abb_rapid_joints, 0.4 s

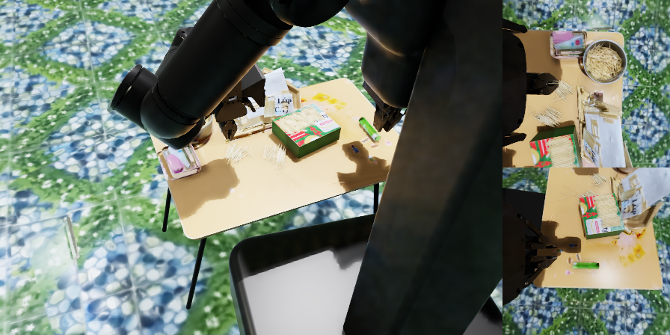R joints 13 -30 17 -110 -98 64 -63, 248 -159 95, 9 18 -98, 2 -98 -17, 14. L joints -16 34 -36 -87 101 58 63, 371 196 78, 13 -2 -99, 0 -100 2, 1. Camera -457 447 835, 66 -25 -71, -36 -93 0
T_ROB_R: MoveAbsJ [12.8,-30.4,17.1,-110.1,-98.1,64.5,-63.4], vmax, fine, tool0;
T_ROB_R: g_MoveTo 14.3;
T_ROB_L: MoveAbsJ [-15.7,34.5,-36.3,-87.4,101.0,58.3,62.8], vmax, fine, tool0;
T_ROB_L: g_MoveTo 0.8;

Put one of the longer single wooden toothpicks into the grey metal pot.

T_ROB_R: g_MoveTo 13.2;
T_ROB_L: MoveAbsJ [-27.2,34.8,-39.9,-77.4,87.3,60.8,44.5], vmax, fine, tool0;
T_ROB_L: g_MoveTo 0.0;
